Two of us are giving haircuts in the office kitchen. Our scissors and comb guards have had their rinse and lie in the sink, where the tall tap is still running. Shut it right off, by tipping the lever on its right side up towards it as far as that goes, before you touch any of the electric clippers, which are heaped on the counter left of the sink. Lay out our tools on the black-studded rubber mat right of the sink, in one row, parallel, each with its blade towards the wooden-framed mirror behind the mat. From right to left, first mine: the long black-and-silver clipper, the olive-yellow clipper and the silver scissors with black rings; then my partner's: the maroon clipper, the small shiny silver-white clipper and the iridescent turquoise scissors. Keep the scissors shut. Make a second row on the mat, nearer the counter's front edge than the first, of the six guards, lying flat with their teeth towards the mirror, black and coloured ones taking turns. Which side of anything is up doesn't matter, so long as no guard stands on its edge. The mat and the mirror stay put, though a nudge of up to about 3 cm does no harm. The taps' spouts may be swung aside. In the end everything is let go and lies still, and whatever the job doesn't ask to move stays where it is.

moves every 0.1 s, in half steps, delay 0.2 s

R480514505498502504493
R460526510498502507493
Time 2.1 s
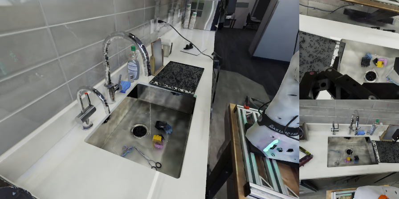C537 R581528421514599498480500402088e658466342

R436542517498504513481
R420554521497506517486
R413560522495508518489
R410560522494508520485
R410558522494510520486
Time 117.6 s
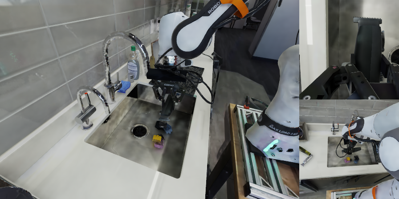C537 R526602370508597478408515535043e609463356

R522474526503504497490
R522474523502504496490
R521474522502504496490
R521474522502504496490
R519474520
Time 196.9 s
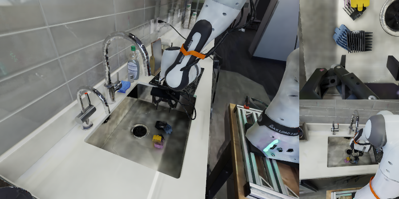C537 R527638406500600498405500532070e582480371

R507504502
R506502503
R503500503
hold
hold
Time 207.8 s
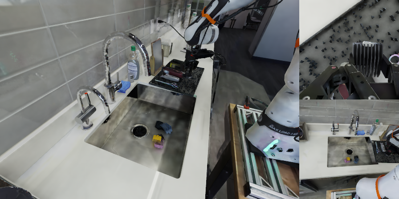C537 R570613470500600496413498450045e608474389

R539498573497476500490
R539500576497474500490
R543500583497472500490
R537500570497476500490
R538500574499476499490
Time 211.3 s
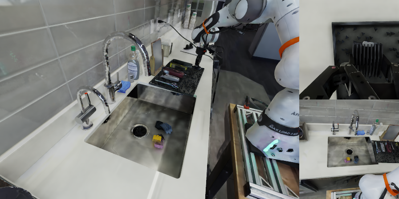C537 R606626531501600499454500411045e617509424

R493498510501492501512
R491498508500492503512
R493500507500494503505
R494502503
hold
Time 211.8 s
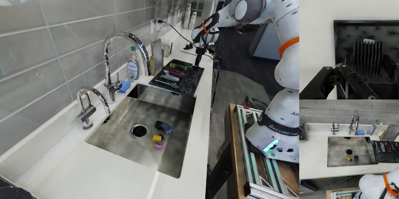C537 R606626532501600500456501410057e617510424

hold
hold
hold
R497498497
R500498497
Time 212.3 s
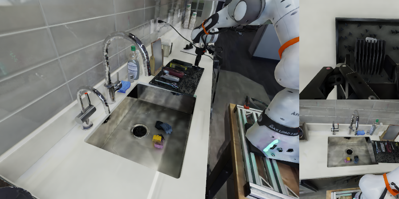C537 R605626532501600500457501410057e617511424

hold
hold
hold
hold
hold
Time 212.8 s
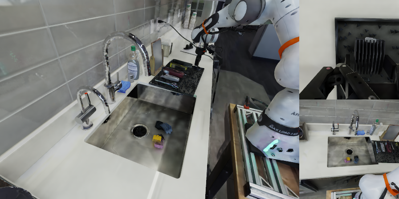C537 R605626532500600500457500410057e617510424

R499470499
R499442499
R486432474500504500500
R474428447500506500500
R466436424499508499500
R460454400497512497500
R456468387499514496500
R457478383500516494500
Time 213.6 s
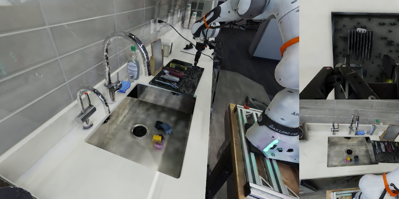C537 R601617530499600499456499410057e617504421

R470486402502514496500
R475486402503516494500
R479484403503516494500
R475484396503516494500
R482482412504514496500
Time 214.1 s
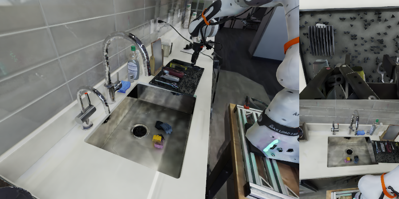C537 R591614514499600497451497413057e613493413

R479482409506514494505
R478482408506516494505
R474482400506516494505
R481482413504514496500
R481482410504514496500
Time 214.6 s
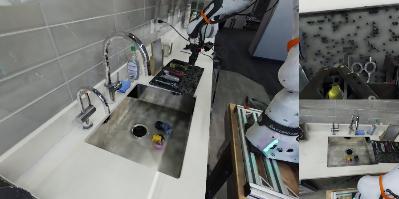C537 R584613501500600496446496416062e611485405

R481482410506514494500
R477482403506516494500
R482482418506514494500
R482482415506514494500
R481482413506514494500
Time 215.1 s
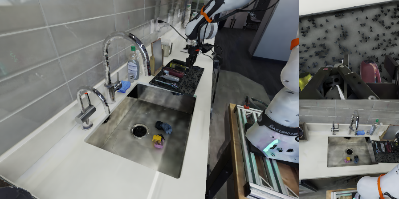C537 R576612487500600495441496419062e609479398

R478482408506514494500
R485484420507512496500
R483486419507512496500
R482488415507514496500
R478490408507514496500
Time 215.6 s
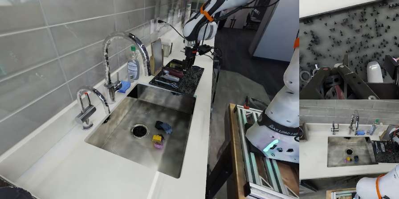C537 R569610473501600494436495423062e608474390

R482490420507512496500
R479500420507514496505
R478508419507514496505
R475518413507516496500
R482516426507514496500
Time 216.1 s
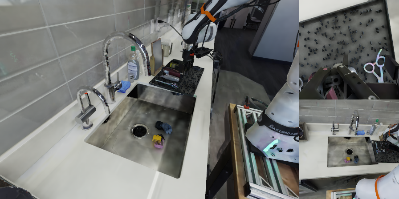C537 R562611460501600493432496427065e607471384

R482524429507514496500
R482530429509516497500
R479538426507518499500
R484534437506514497500
R480540436506514497500
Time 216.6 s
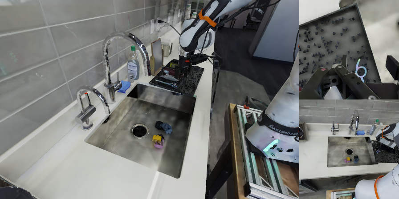C537 R556616447502600493426497432067e605471381

R477544436506514497500
R472552430506514497500
R479544440504512499500
R476542437504510499500
R473542434506510500500
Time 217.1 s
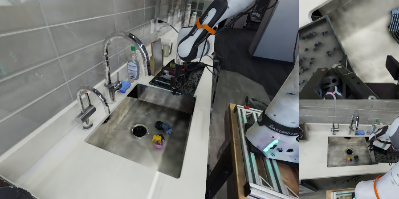C537 R550623435503600493422498437067e601472380

R469544427506512500500
R476536437506510500500
R473536434504510499505
R472536433503510500505
R469538427503510500500
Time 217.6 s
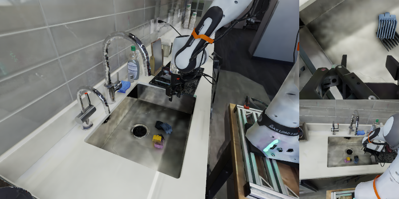C537 R544631423504600493420499440068e595475380

R476534437504508502500
R479532443504508502500
R484528452504508502500
R487524457503508500500
R488520462503508500500
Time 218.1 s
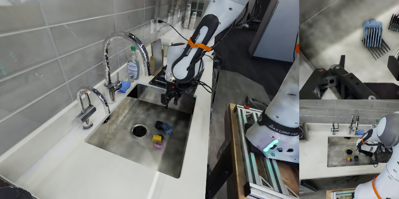C537 R537638412505600493419500442072e589478379

R491516467504508502500
R491512473504508502500
R492510477504506502500
R493510479504506502500
R492510480504506502500
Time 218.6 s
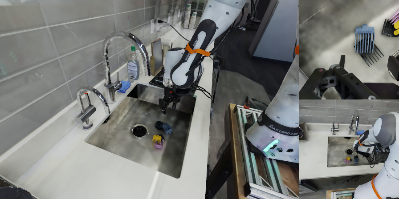C537 R535640407505600493418500443072e586480378

R492510480504506502500
R495508483503506500500
R497506489501506501500
R497504494503506503500
R499502499503506503500
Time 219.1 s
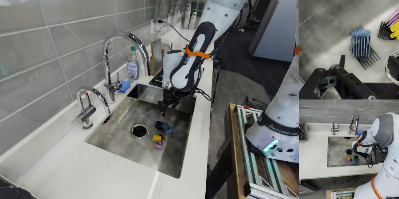C537 R534642404505600493417500444072e584480377

R499502499504504502500
hold
hold
R503500497
R506500497
